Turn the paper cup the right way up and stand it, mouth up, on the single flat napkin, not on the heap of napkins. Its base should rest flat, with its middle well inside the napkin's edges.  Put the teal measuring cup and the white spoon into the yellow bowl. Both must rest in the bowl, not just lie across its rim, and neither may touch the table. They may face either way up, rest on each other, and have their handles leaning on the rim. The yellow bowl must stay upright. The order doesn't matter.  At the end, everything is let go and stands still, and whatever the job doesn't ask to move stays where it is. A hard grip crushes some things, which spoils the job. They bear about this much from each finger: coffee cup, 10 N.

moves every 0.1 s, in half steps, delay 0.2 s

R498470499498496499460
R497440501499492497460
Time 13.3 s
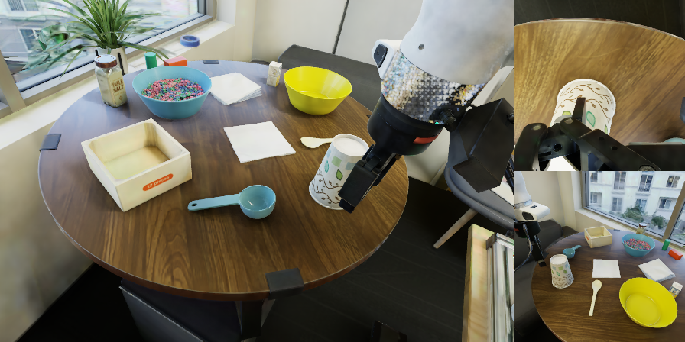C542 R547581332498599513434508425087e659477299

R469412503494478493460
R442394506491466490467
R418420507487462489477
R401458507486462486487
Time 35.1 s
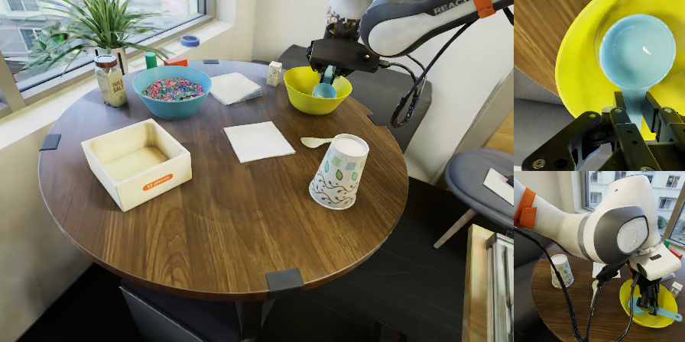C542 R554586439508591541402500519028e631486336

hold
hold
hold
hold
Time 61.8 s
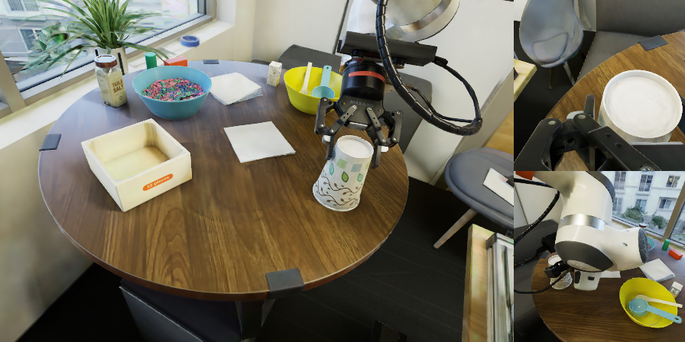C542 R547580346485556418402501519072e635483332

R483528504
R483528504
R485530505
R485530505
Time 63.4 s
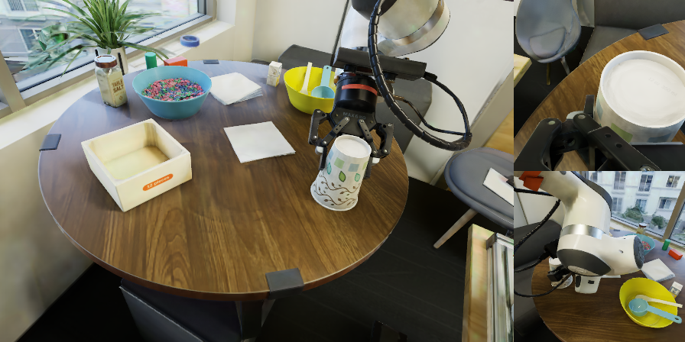C542 R545586346484557420402500520072e633484334

R498502506
R499502504
hold
hold
hold
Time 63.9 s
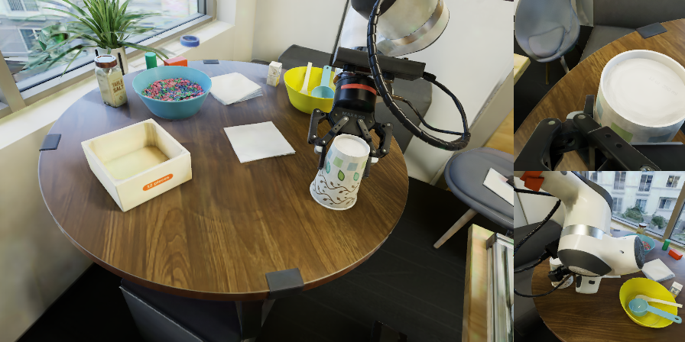C542 R545586347484557420402500520072e633484334

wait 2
R500504500
R500508500
R500508500
R500508500
R500508500
R500508500
R500508500
R500506500
R500506500
R500506500
R500506500
R500506500
R500506500
R500506500
R500506500
R500506500
R502488501511500498500
R501470503523500496500
R500454504540500492500
R506434502550500487500
R508430501557500486500
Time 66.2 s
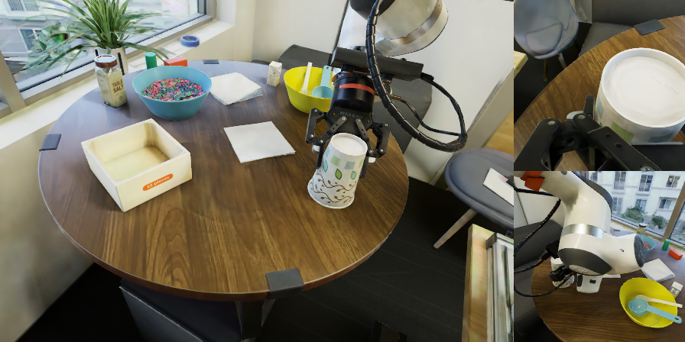C542 R543586348484562423402498519072e634483332

R510434502560502484500
R512450502560504483500
R514466503560504483500
R516480504558506484500
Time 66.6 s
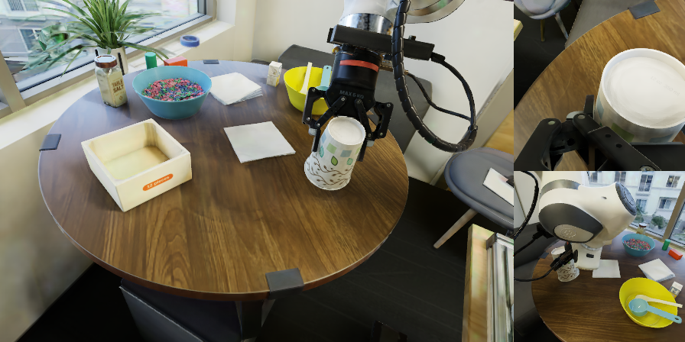C542 R541578351488581443402498517072e638480323

R517486506558506484500
R518490509560506484500
R517492511559506486500
R517496511559506486500
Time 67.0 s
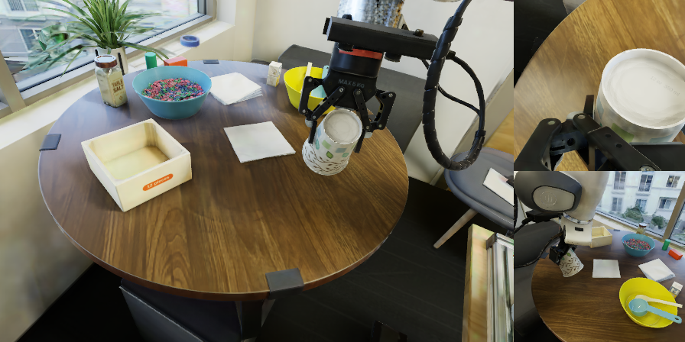C542 R539576353493594467401499517072e642478316

R517498513559506486500
R518506515561508487500
R515510517560508489500
R515516517560508489500
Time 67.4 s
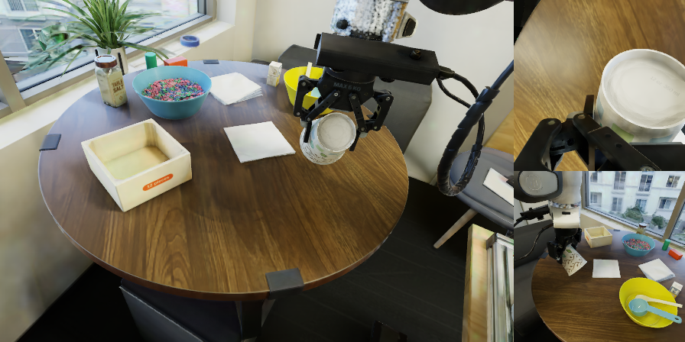C542 R537577355499600495401500516072e643478311

R516520519560506489500
R514524520560506489500
R511530521559506491500
R507534522559506491500
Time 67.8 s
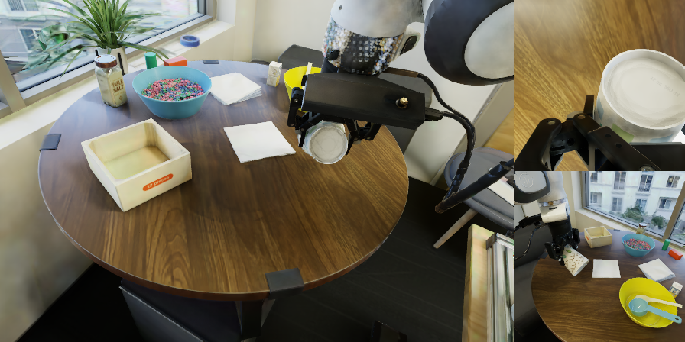C542 R536580357505597523401501516072e642478310

R503536525559506491500
R502536522554506493500
R507534522546508492500
R512520520534508494500
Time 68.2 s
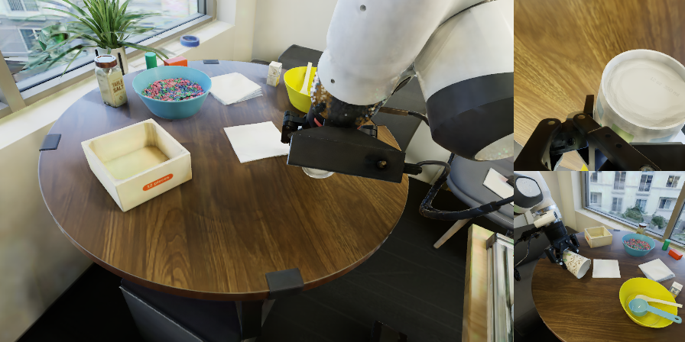C542 R535587359508587549401500516072e638479312

R514512518526508495500
R514502518520508497500
R515496517520508497500
R513490516518508498500
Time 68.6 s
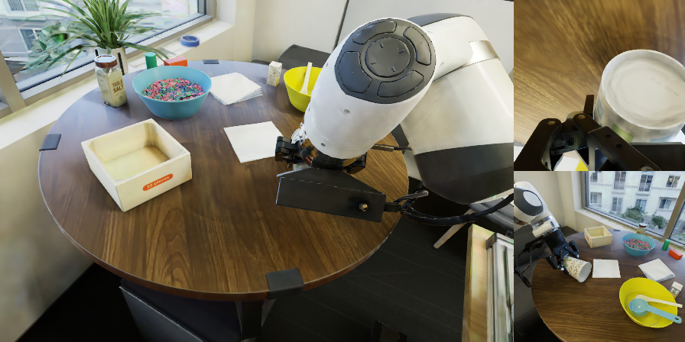C542 R535594360510581558401501516072e632480315

R514492514516508498500
R514494514516508498500
R514496514516508498500
R514494514513508499500
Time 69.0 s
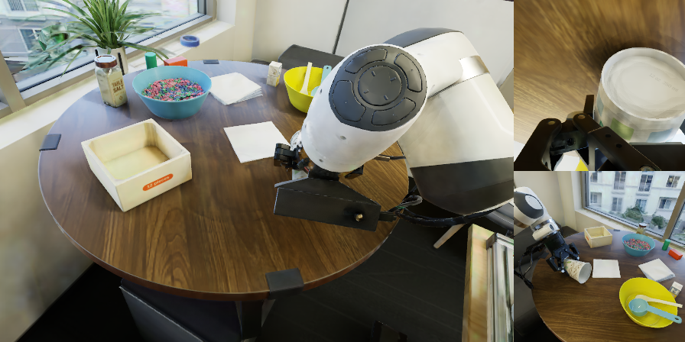C542 R535596360510579561401500516072e631481317

R512494513511508498500
R512494513509508499500
R512494513509508499500
R512492513509506499500
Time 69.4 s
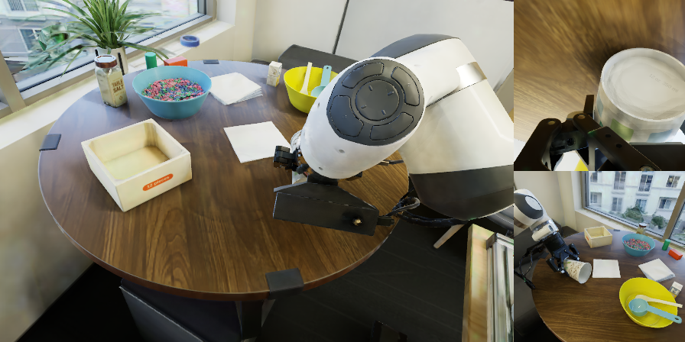C542 R535596360510577562401500516072e630481317

R512492513509506499500
R513492511507506498500
R511492511505504498500
R508492507
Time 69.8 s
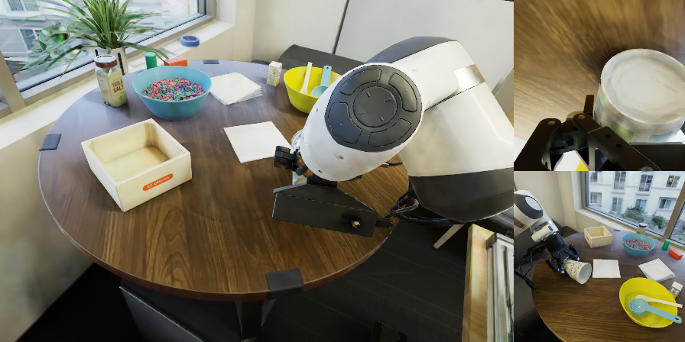C542 R535596361512576564402500518072e629482317

R502492505
R499492502
R498492499
R498494499
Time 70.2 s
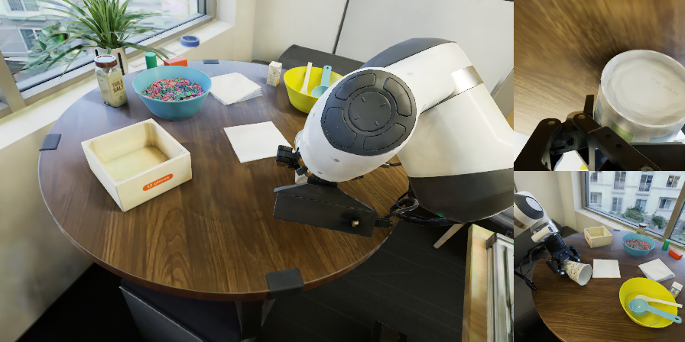C542 R537596362513575565402501519072e629482318

R498494499
R500496500
R502496501
hold
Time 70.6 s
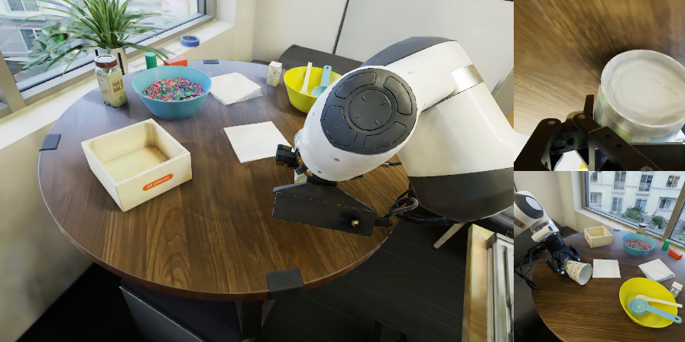C542 R536595362513575565402500519072e629482318

hold
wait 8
R503498499496500500505
R503494499493500502505
R503482499484500502500
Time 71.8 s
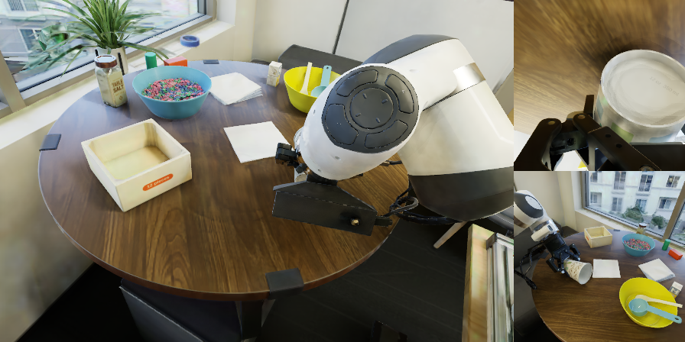C542 R536595362513575565402500519073e630481317

R501472496474500505500
R498464495462500509500
R495458496454500512500
R494466500449500515500
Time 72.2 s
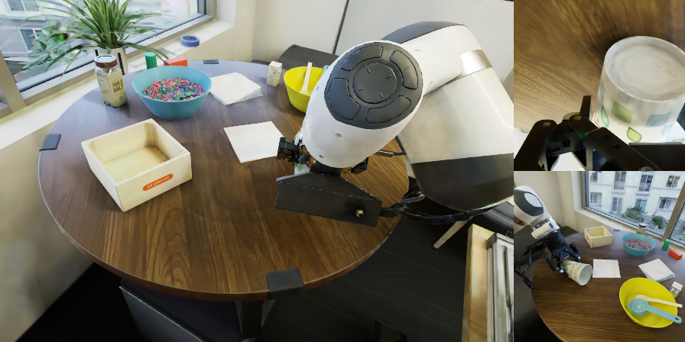C542 R537592362514580559402502520077e633480315

R492476503447500516500
R490486505444498517500
R489492506444498517500
R486494508446500518500
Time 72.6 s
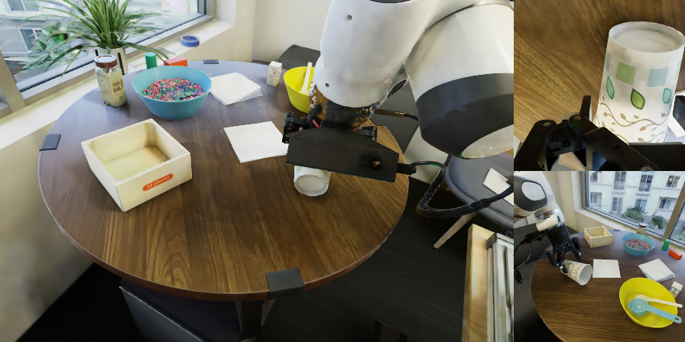C542 R538587362510593537402503520077e638479312

R484492509446500518500
R479490509446500518500
R479490509446502518500
R481490510447502516500
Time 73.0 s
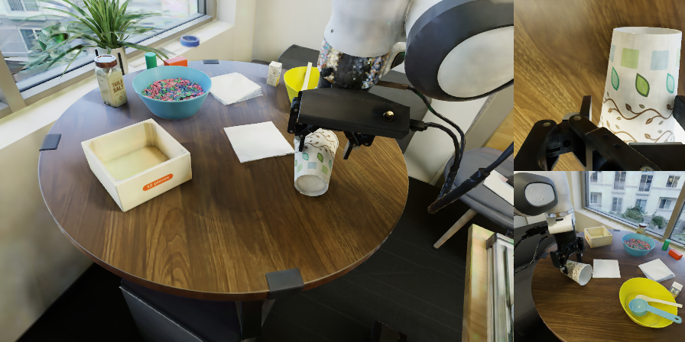C542 R539586362504599511402502519077e640478313

R482492508444502513500
R480492507444502513500
R479492509442502512500
R478492513442502512500
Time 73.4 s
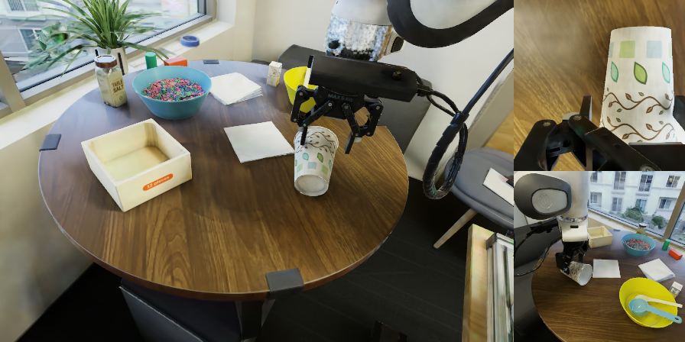C542 R539585363498599486402501519077e640479317

R478492513441502514500
R477490515441502514500
R476490517441502514500
R475492516456502509500
